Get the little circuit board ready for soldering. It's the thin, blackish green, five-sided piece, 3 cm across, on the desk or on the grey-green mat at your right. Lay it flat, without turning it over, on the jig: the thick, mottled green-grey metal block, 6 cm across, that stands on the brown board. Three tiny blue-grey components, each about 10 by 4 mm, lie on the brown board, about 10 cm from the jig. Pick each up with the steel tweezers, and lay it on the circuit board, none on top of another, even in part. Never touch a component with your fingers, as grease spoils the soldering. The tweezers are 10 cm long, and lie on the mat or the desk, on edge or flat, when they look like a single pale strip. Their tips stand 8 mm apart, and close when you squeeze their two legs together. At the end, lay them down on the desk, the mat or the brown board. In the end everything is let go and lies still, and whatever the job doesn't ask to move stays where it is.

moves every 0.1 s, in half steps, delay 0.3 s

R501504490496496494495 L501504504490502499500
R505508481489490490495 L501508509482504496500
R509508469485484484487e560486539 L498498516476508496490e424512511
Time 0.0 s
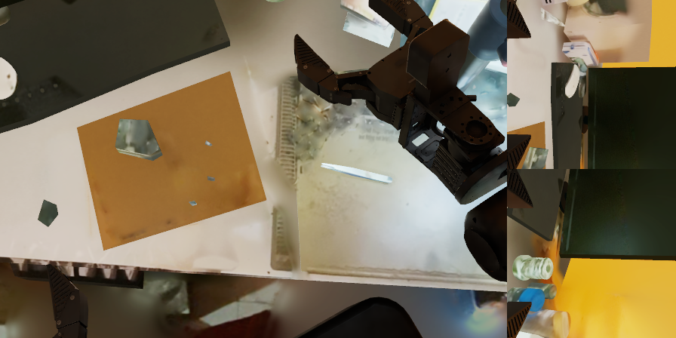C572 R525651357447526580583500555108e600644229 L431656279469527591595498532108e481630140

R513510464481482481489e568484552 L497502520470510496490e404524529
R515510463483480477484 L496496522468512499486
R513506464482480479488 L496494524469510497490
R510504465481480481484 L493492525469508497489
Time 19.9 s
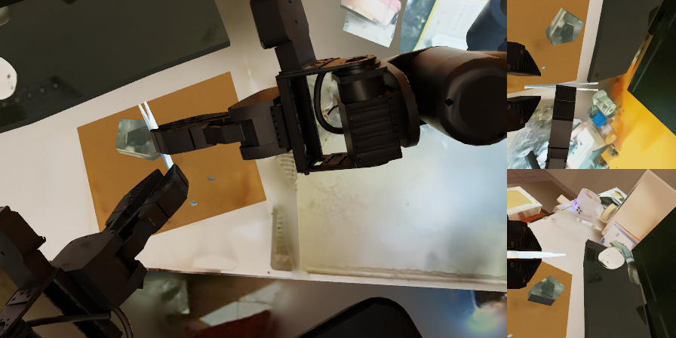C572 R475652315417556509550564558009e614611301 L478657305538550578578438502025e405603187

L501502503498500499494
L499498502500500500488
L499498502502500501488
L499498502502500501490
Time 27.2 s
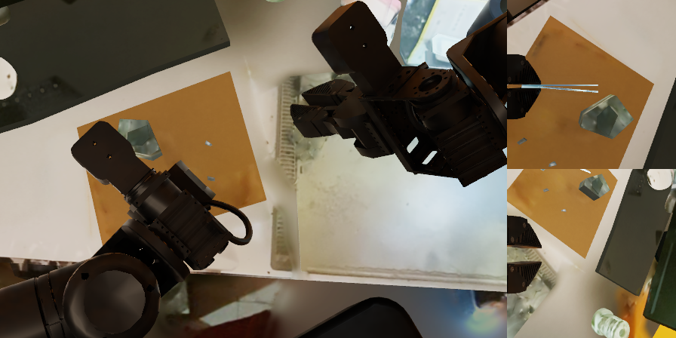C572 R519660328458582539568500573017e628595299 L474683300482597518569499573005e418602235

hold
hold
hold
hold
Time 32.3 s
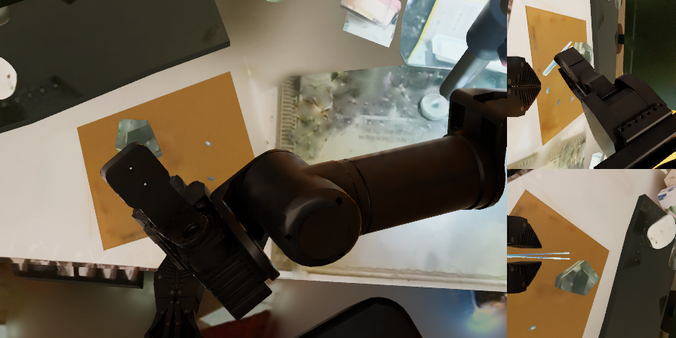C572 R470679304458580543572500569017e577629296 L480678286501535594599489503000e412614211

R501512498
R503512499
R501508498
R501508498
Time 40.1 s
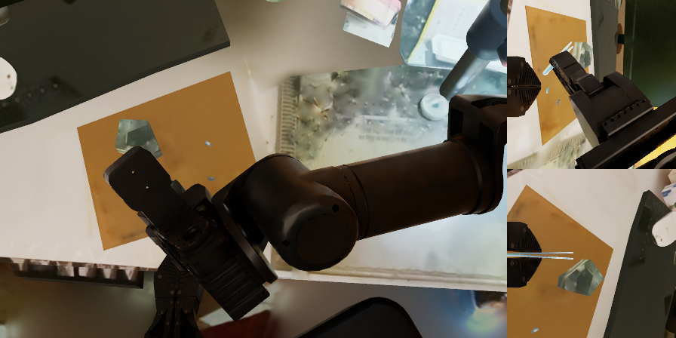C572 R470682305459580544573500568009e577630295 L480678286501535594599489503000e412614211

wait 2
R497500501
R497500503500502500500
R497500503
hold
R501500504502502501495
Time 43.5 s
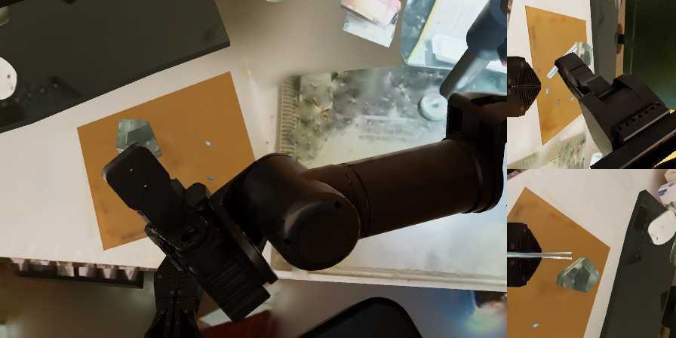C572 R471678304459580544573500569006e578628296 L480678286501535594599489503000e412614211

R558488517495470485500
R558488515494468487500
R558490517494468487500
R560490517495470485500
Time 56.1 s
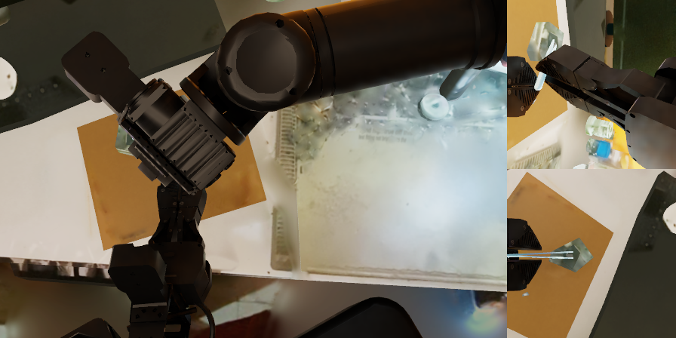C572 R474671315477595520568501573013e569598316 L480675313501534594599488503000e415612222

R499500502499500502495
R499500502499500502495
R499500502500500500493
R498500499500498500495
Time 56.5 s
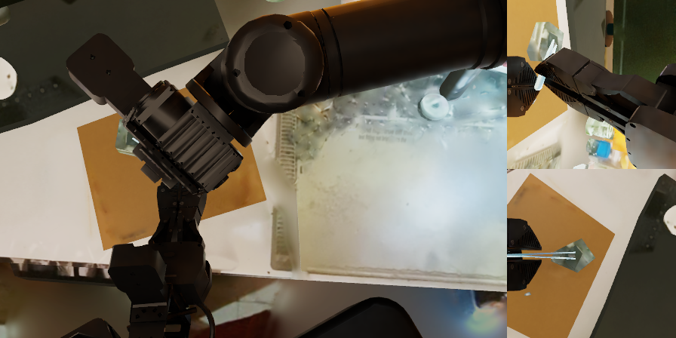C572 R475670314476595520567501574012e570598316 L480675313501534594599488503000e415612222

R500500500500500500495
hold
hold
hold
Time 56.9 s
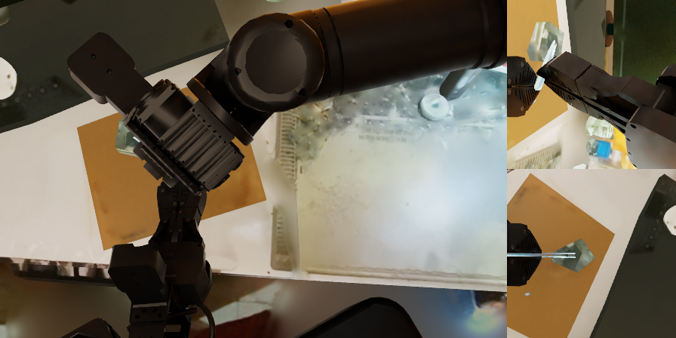C572 R475670314476595520567502574004e571598316 L480675313501535594599488503000e415612222

R500500500500500500514
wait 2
R500500500500500500495
R500500500500500500492
R500500500500500500494
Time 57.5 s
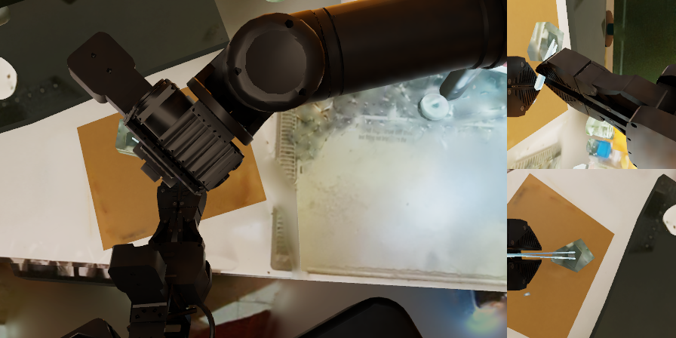C572 R475670314476595520567502574014e571598316 L480675313501535594599488503000e415612222

hold
hold
hold
hold
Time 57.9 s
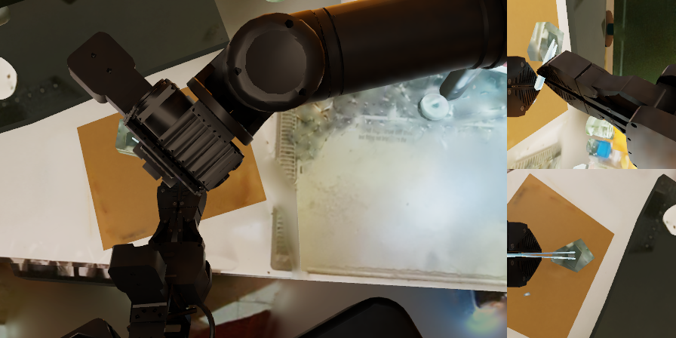C572 R475670314476595520567502574006e571598316 L480675313501535594599488503000e415612222

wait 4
R500500500500500500508
R500500500500500500508
R500500500500500500506
hold
hold
hold
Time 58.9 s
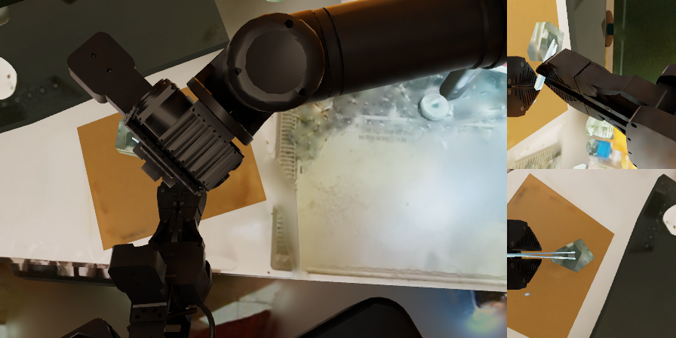C572 R475670314476595520567502574011e571598316 L480675313501535594599488503000e415612222

hold
R497500503
R494502504
R495502502
hold
R498500499501500503495
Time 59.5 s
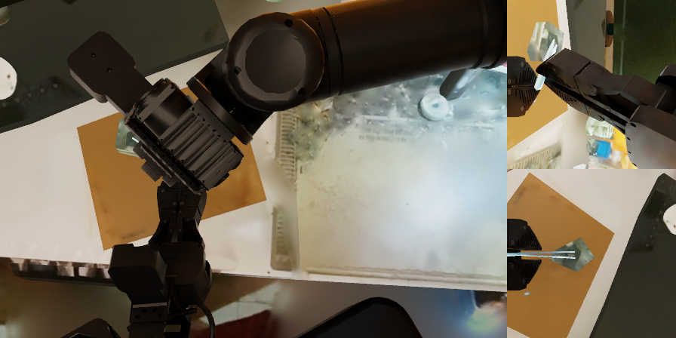C572 R475670315476595520568502574012e570598316 L480675313501535594599488503000e415612222

R498500499501500503495
R501500498500500500494
R500500500500500500495
hold
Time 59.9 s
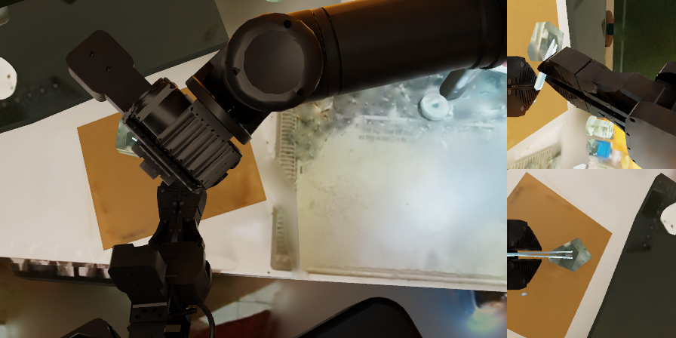C572 R474670315475595521568502574009e570599316 L480675313501535594599488503000e415612222

hold
hold
R500500500500500500504
R500500500500500500514
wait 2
R500500500500500500494
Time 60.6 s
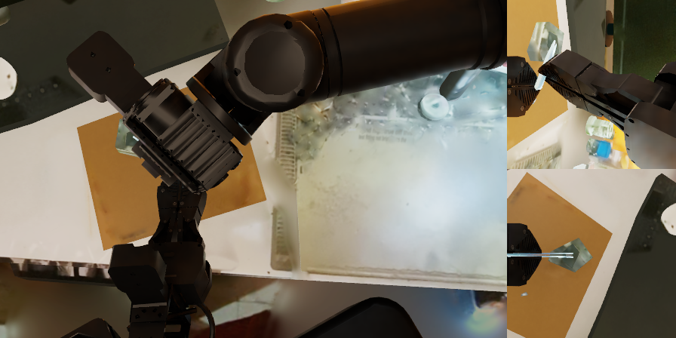C572 R474671315475595521568502574005e570599316 L480675313501535594599488503000e415612222

R500500500500500500491
R500500500500500500494
hold
hold
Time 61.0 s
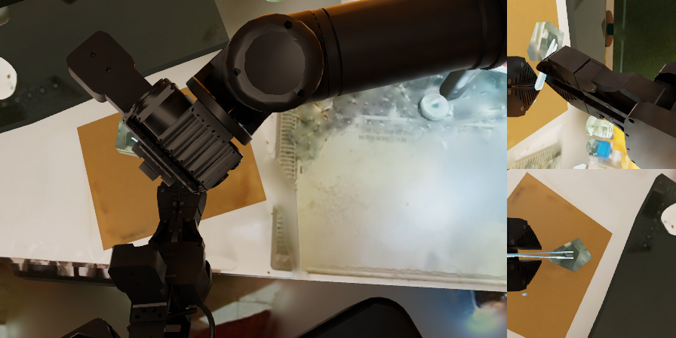C572 R474671315475595521568502574011e570599316 L480675313501535594599488503000e415612222

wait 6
R501488498
R501478498
R513478498500486500500 L500500483
R527486495500470500500 L500500466
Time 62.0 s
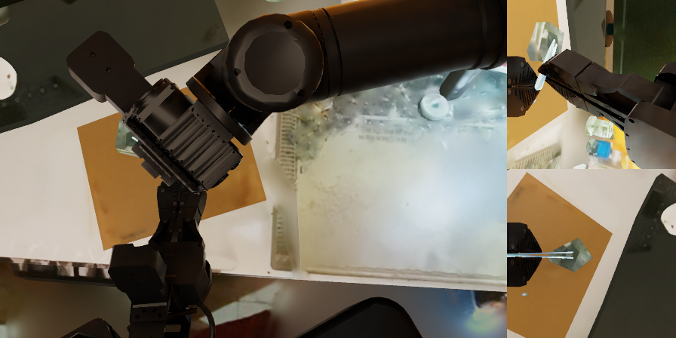C572 R474670315475595520567502574006e571598316 L480675313501535594599488503000e415612222

R536492496503464499500 L499506444
R537494496503464499500 L501508432
R538498495503464499500 L501508426
R539498497503464499500 L501508426
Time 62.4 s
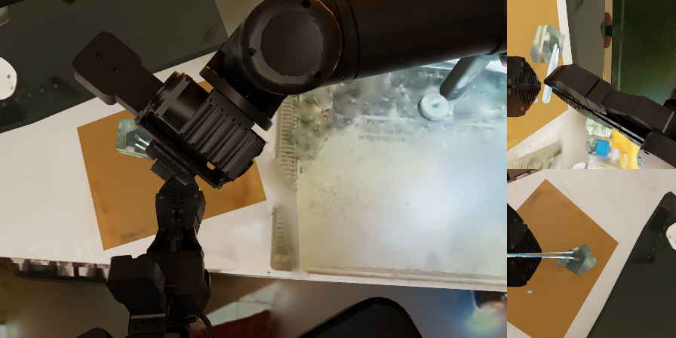C572 R478667313473595516556502583006e574595317 L480674309501533594599489503000e414612220

R538498495502464501500 L500508428e486506444
R537496496502464501500 L500506428e487506442
R537494496503464499500 L499506455
R536494496504464499500 L502506484
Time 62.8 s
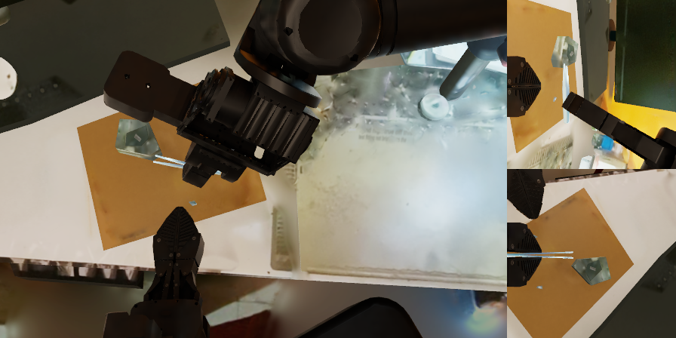C572 R486668310470595508531502595006e581591319 L479675295501533594599489502000e412612213

R532498494502462501500
R532502494502462501500
R525514496502474501500
R517524495502486501500
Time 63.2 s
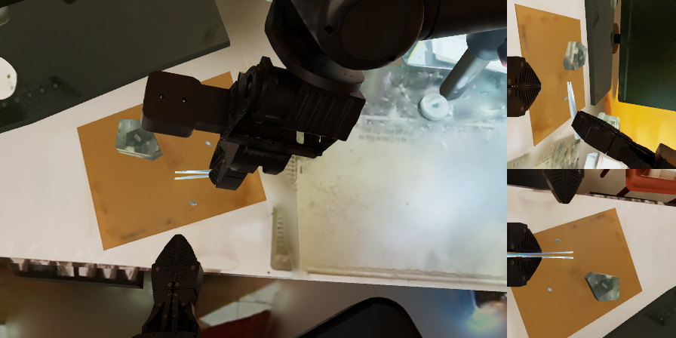C572 R493668308469595500504501600006e587589319 L479675288501534594599489503000e411613207

R512528496500490500500
R512524496500492500500
R510518497501494498500
R510516497
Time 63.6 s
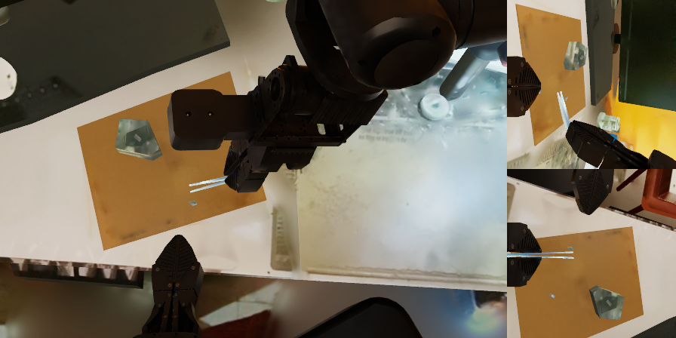C572 R498670308469595495486500599006e591589318 L479675288501534594599488503000e411613207

R507514498500494500500
R507514498500494500500e508492501
R507516498502496501500e506492500
R506510502
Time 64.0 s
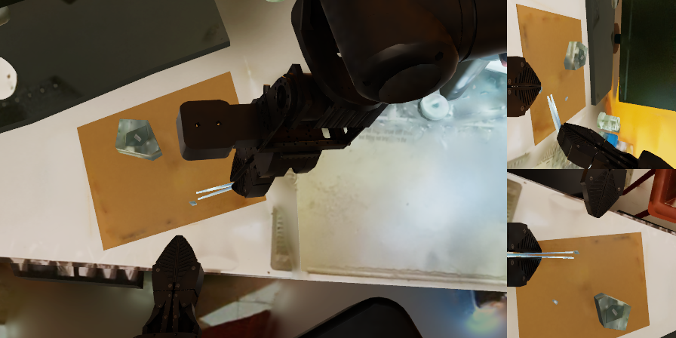C572 R499674307470595494482501598006e593590318 L479675288501534594599488503000e411613207

R504504501
hold
hold
hold
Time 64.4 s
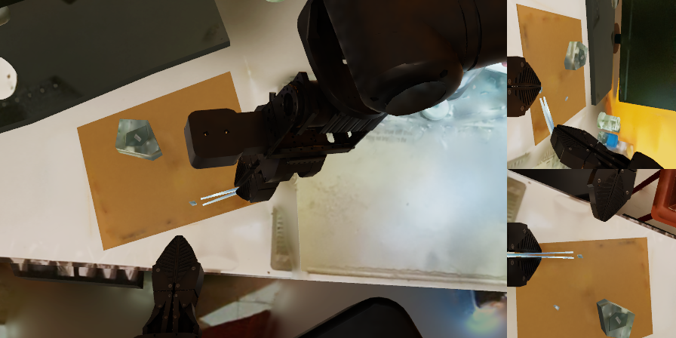C572 R501676306470595493480501598006e594589318 L479675288501534594599488503000e411613207

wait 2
R496502501
R494506500
R492508499
R492508499
R492504499
R492504499
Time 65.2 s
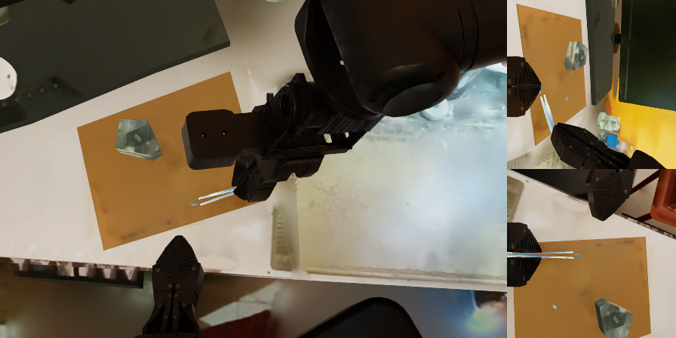C572 R500677306469595493479500598006e593589318 L479675288501534594599488503000e411613207

R492502497
R491502495
R495502496
hold
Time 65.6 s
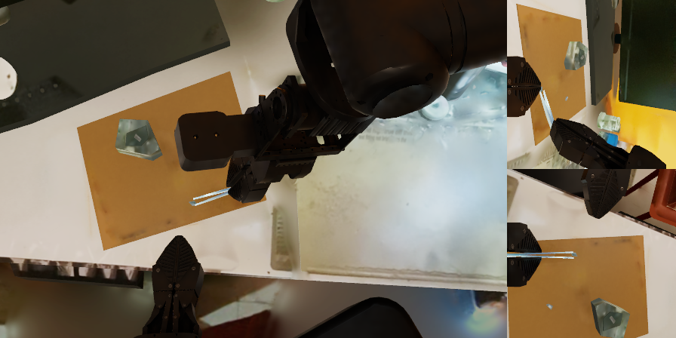C572 R498677306469595494479500598006e592590318 L479675288501534594599488503000e411613207

hold
hold
R501500498498502499495
R501500498498502499495
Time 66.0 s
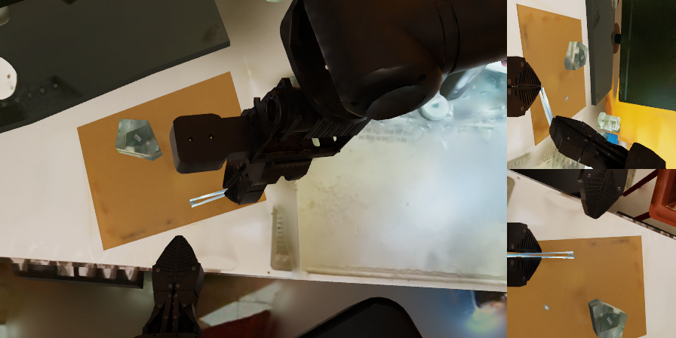C572 R497677306469595494479500598006e590590318 L479675288501534594599488503000e411613207

hold
hold
hold
R499484497501508498504
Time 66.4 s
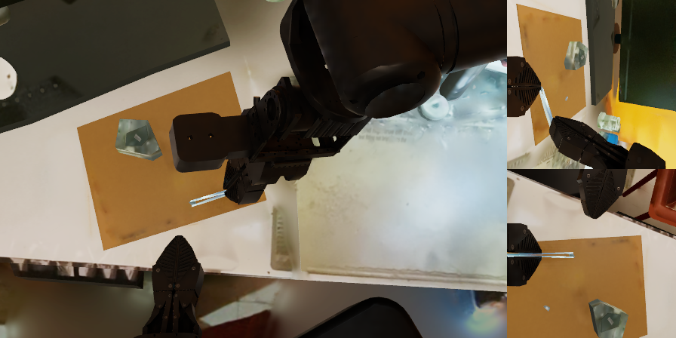C572 R497677306469595493480500598004e590590318 L479675288501534594599488503000e411613207

R495466496501518498500
R484450496499528502500
R482444498499534502500
R477458500499536502500
R470472506502536501500
R471490509500536500500
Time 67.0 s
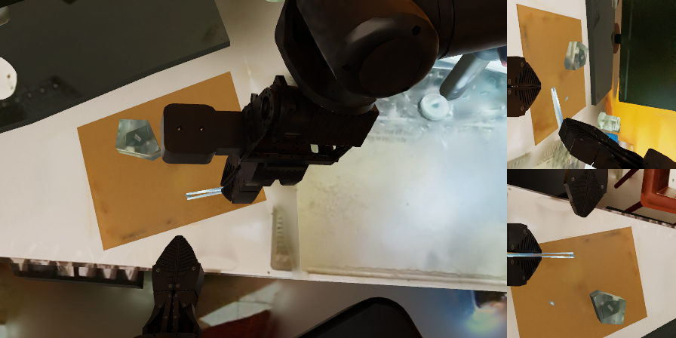C572 R496670305470595498496501600004e588590318 L479675288501534594599488503000e411613207

R467498509500534500500
R466502511500534500500 L498500516
R466504507498534499500 L497500533
R468504507498536499500 L495496556
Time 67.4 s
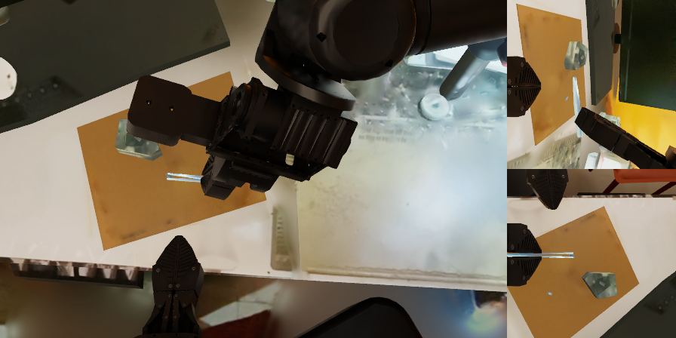C572 R490665306469595507523500597004e584590319 L479675288501534594599488503000e411613207

R465504509498536499500 L493496568
R468504506498532499500 L493494568
R473504505499526497500 L492494557
R478504503498522499500 L495494545501500503500e502498507
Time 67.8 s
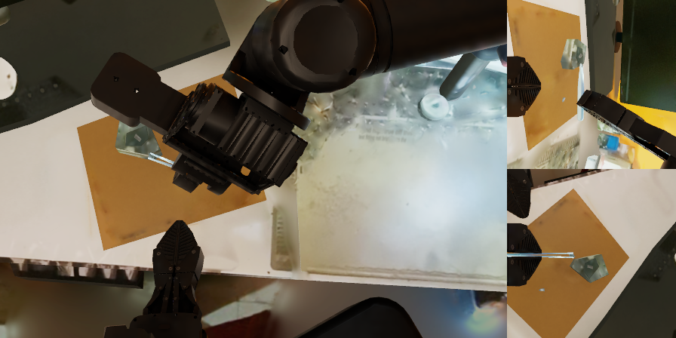C572 R482664309472595515548500588004e577593318 L479676295502536593599488503000e412613210

R489504502500512500500 L494494528e498500499
R490508505500506500500 L494496523
R486510510500506500500 L494502521
R486512510500506500500e485488501 L498496525
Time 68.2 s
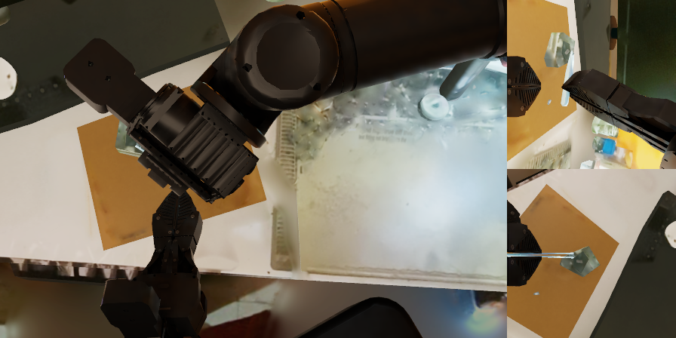C572 R477665310476595519563500578004e571595317 L479676305502535594599489502000e413613214

R488512509500506500500e486486503 L496496522
R492508510 L497496520
R491510507500504500500 L495498519
R491510507500506500500 L497496520
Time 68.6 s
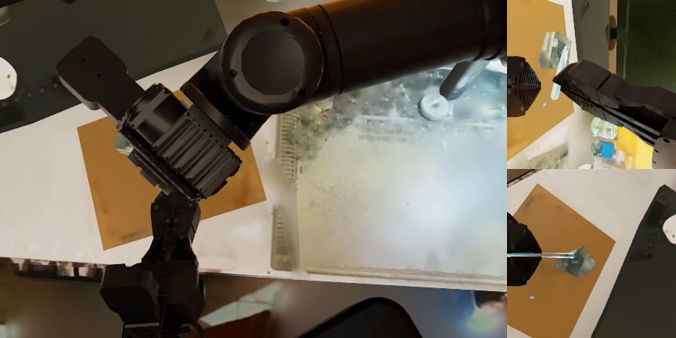C572 R474667312476595520566501575004e569595317 L478676308501535594599489503000e413613216

R492508506 L496496518
R497506503e493490502 L498496512
R499502502e495490502 L497496508
L498496506
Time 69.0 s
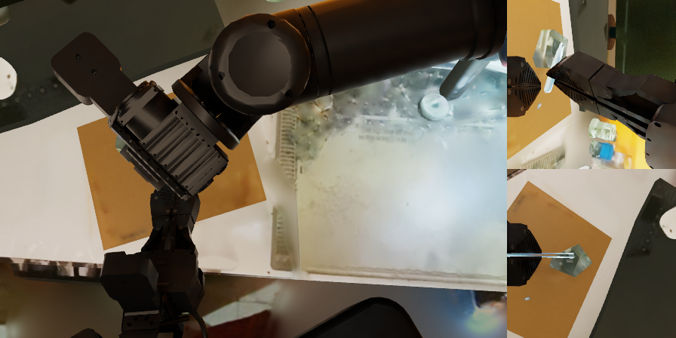C572 R473668313477595520569501573004e567595317 L478676311501535594599489503000e414613217

L499496504
L499496504
L499496504
L499498504
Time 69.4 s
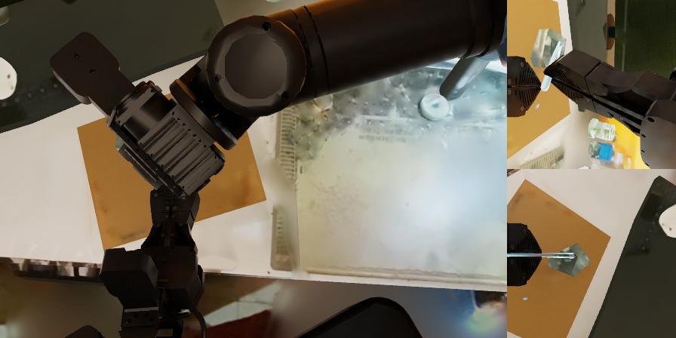C572 R472669314477595521569501573004e567594317 L478676312501535594599489503000e414613217

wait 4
R498506499 L498498499
R496510499 L496496499
R497510501 L496498499
R499508502
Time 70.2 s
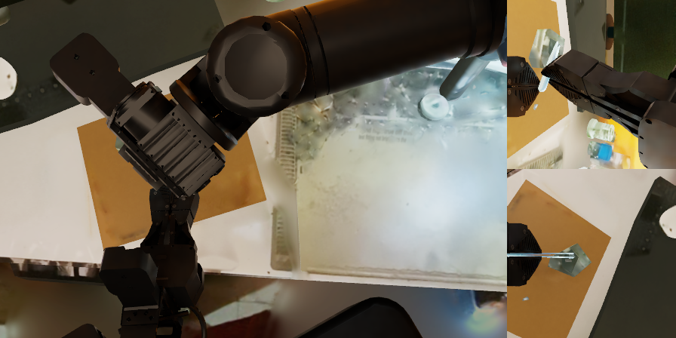C572 R472669313477595521569501573004e566594317 L477676312501535594599489503000e414613217

R499506502
R499504502
hold
hold
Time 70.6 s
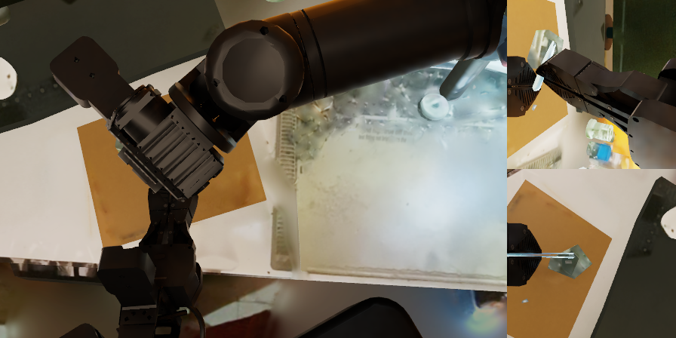C572 R472670313477595521569501573004e566594317 L477675312501535594599489503000e413612217

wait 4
R500502500500498500514
hold
hold
R500500500500500500494
R500498500500500500491
R500498500500500500493
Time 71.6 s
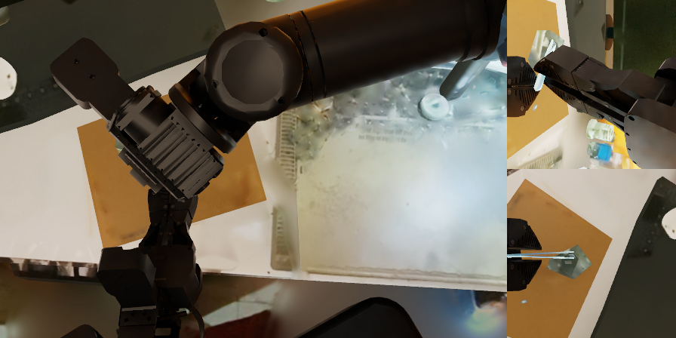C572 R472671313477595521568501573015e566594317 L477675312501535594599489503000e413612217

hold
hold
hold
hold
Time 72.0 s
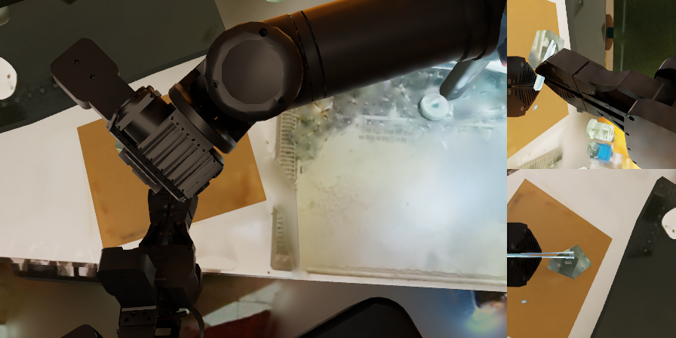C572 R472671313477595521568501573006e566594317 L477675312501535594599489503000e413612217

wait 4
R500490500
R500480500
R528480504500494500500
R559486506500486500500
R549494507500490500500
R548496509502490501500
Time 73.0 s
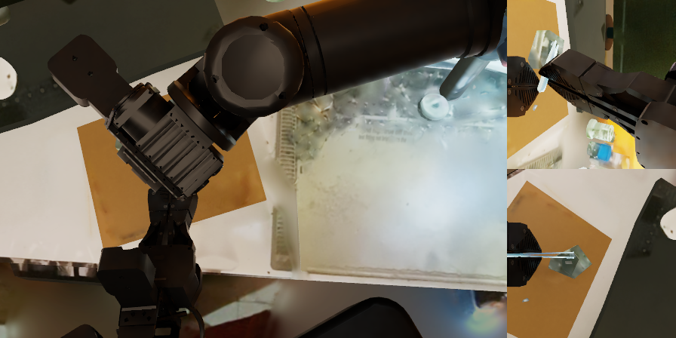C572 R473668313477595520567501574005e567593317 L477675312501535594599489503000e413612217

R559498506500486500500
R560498511501488498500
R559502508500486500500
R559506506500486500500
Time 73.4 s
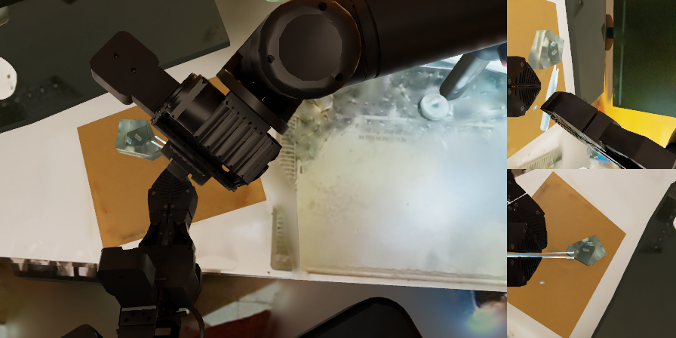C572 R484667313476595518560501580005e578591319 L477675312501535594599489503000e413612217

R558506510503488499500
R532504505502492501500
R520516503
R515526501500498500500
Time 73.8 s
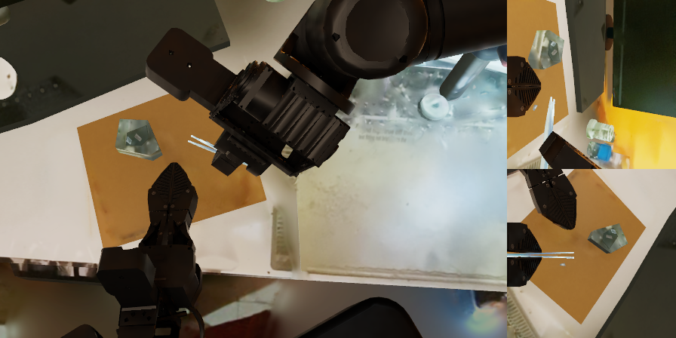C572 R496668315475596515552500585005e590589319 L477675312501535594599489503000e413612217

R518530498
R513524498
R511520500498498499500
R508518501
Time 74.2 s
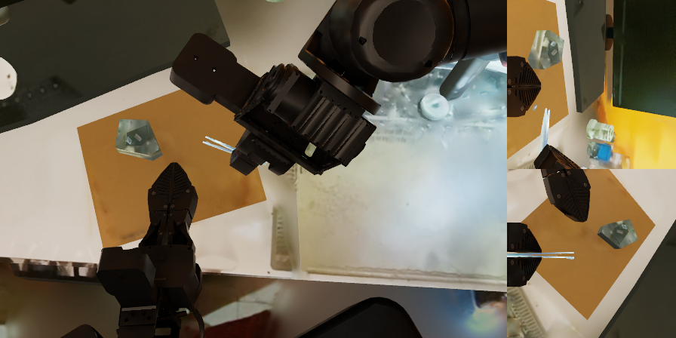C572 R501670315474595515550500587005e594589318 L477675312501535594599489503000e413612217

R509518503
R510518501501498498500
R510516501
R508512503
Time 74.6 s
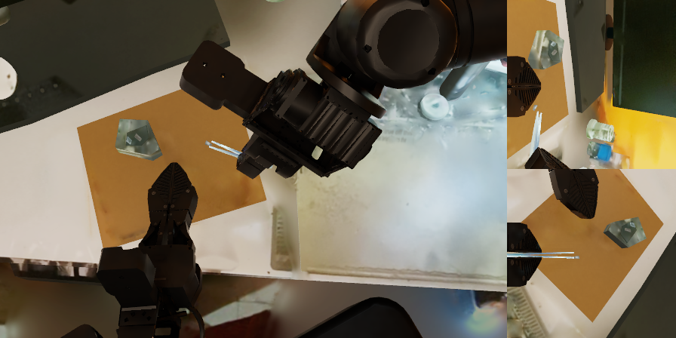C572 R502674315474596514549501587005e596590317 L477675312501535594599489503000e413612217

R504508501
R502504501
R502504501
R502504501
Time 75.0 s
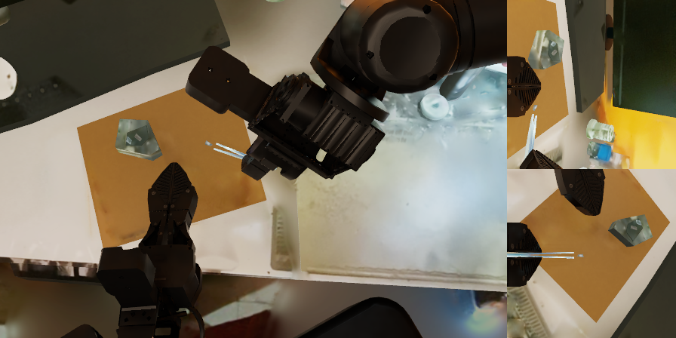C572 R504676315475596514548500588005e596591317 L477675312501535594599489503000e413612217

R502504501
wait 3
R497504503
R494508506500498500500
R492508504
R492504504
